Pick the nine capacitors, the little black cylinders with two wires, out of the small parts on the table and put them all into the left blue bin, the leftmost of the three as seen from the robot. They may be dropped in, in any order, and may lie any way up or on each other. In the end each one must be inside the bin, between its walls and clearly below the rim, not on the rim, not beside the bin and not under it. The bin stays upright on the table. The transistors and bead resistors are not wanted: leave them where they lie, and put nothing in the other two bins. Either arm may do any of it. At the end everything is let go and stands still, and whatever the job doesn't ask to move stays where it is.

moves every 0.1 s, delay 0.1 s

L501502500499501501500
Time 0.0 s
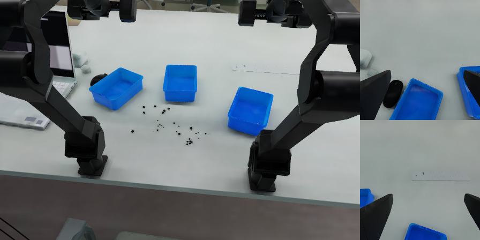C545 R562569425508565575599499490086 L446572437508566575599500489086

L504509499497504504500
L508518497494509508500
L511525495491514512500
L514533492488518515500
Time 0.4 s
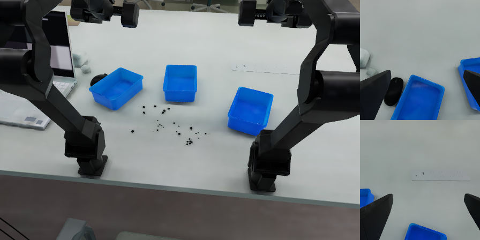C545 R562569425508565575599499490086 L448577436509571570598506481086

L516539489487521517500
L517542486485525518500
L517543482484528518500
L516543478483531518500
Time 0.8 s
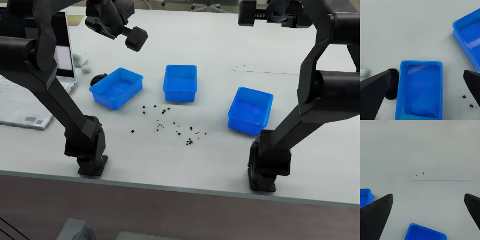C545 R562569425508565575599499490086 L454592431511585551584520449086

L516541475483532517500
L514538473483533516500
L512535471484533514500
L509531471485532512500
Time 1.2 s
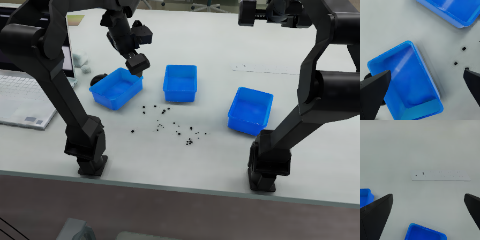C545 R562569425508565575599499490086 L461609419507598521542516410086

L507526473486529510500
L505521476487526509500
L503516480489521506500
L502512485491516504500
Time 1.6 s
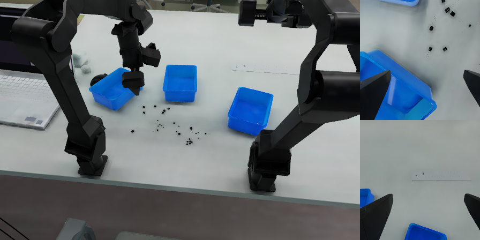C545 R562569425508565575599499490086 L463618409500600501506501400086

L501506492496509502500
L501503496498504501500
hold
hold
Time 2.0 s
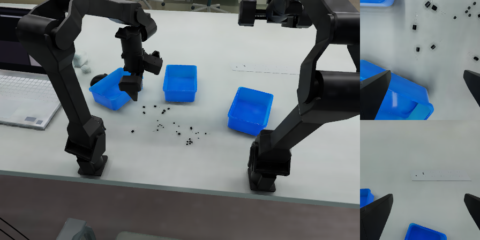C545 R562569425508565575599499490086 L463619406498600496498496400086

hold
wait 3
L501505501501499500460
L502509502501499500460
L502511502500499500460
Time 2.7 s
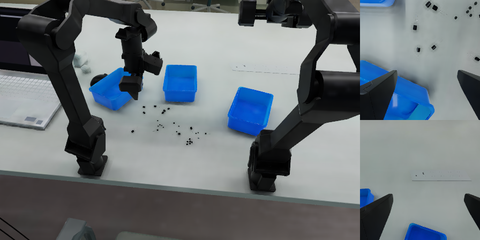C545 R562569425508565575599499490086 L463620407498600497498497400060

L502510502500499500466
L503509501500499499488
L502508501500499500495
L501507501500499500505
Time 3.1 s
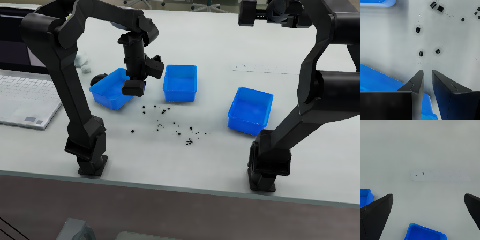C545 R562569425508565575599499490086 L464624408499600498499498400017

L501506501
L502506500
L502506500
L501506501501499500500
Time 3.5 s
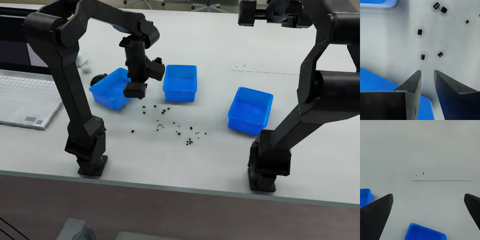C545 R562569425508565575599499490086 L465626408499600498499498400015

L501505500
L501505500
L501505500
L500505500
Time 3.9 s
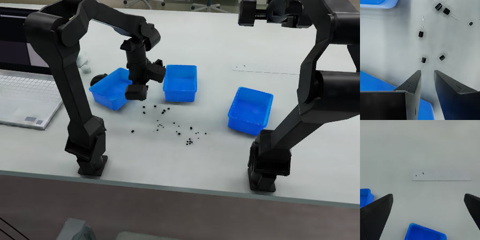C545 R562569425508565575599499490086 L465628409499600499500499400015

L500505500
L501505500500499499500
L501505500
L500505501
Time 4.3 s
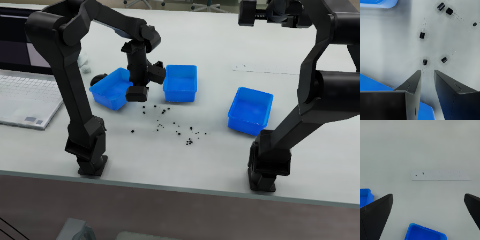C545 R562569425508565575599499490086 L466630409500600499501499400015

L501505501
L501504500
L500502499
hold
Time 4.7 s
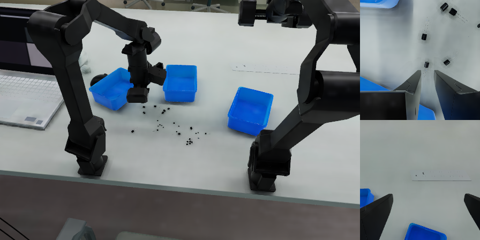C545 R562569425508565575599499490086 L466631409500600499501499400015

hold
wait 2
L501506499
L501512500501501500500
L501515500501502500500
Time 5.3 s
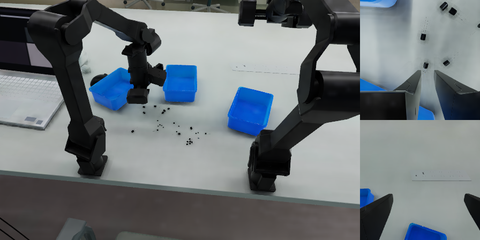C545 R562569425508565575599499490086 L466633409500600499501499400015

L501515501500502500500
L500513499
L500508500
L500505500
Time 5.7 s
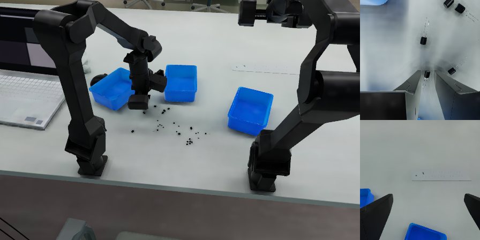C545 R562569425508565575599499490086 L466638409500600499499499400015

L500503500500501501485
L500502499500501500485
hold
hold
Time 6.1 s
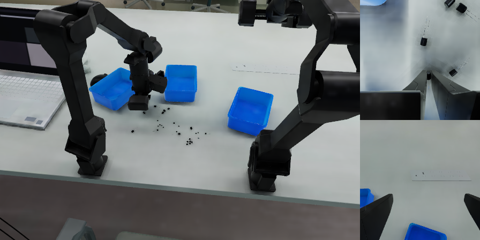C545 R562569425508565575599499490086 L466638409500600500498500400004

hold
L500495500
L500490499
L500485499
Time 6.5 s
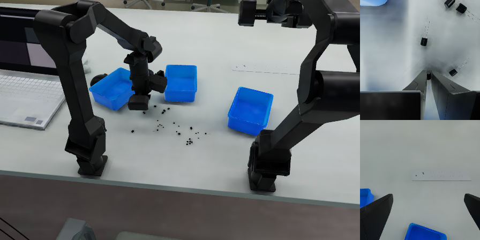C545 R562569425508565575599499490086 L466637409500600500498500400004

L500484500
L500487500
L500487500
L500485500
